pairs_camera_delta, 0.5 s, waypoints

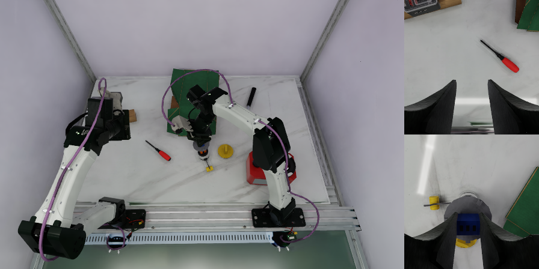R -19 30 953, -45 65 61, -33 -76 57, 30. L -291 -13 848, -1 -23 97, 100 -1 1, 44. Camera 960, 0 -51 -86

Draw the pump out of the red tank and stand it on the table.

R: position x=-21 y=-5 z=+3 rotation rx=+1.0 ry=-5.5 rz=+2.8 grip=-30 | L: position x=+0 y=+0 z=+0 grip=-1
